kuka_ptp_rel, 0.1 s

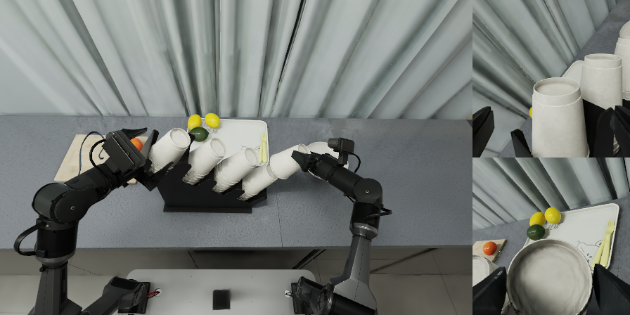R joints -22 73 -72 63 59 -35, 339 -241 281, 76 53 -37, 31 -80 -51, 63. L joints -12 66 -101 -20 62 47, 260 154 407, 80 -48 -35, -59 -62 -51, 90. Camera -82 -27 883, 56 -2 -83, 1 -100 3

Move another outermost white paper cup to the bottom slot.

R: PTP_REL {A1 -0.03, A2 0.08, A3 -0.09, A4 -0.08, A5 0.12, A6 0.19}
R: GRIP(52.3)
L: PTP_REL {A1 0.21, A2 0.19, A3 -0.22, A4 -0.30, A5 0.28, A6 0.07}
L: GRIP(91.1)
